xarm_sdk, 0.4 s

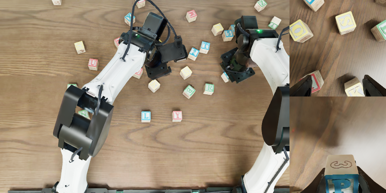R 398 -251 60, 4 0 -100, -88 -47 -3, 30. L 412 -25 98, 15 -43 -89, -96 -27 -4, 55. Camera 35 63 900, 32 -3 -95, -1 -100 3
right.set_servo_cartesian([397.5, -250.7, 59.8, -178.1, -0.9, -62.3])
right.set_gripper_position(247)
left.set_servo_cartesian([412.0, -25.3, 97.5, -177.6, -27.3, -75.7])
left.set_gripper_position(460)

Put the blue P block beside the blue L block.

right.set_servo_cartesian([401.0, -204.5, 91.9, -175.4, -3.1, -49.8])
right.set_gripper_position(122)
left.set_servo_cartesian([465.7, 15.1, 102.6, -175.3, -25.6, -72.4])
left.set_gripper_position(464)
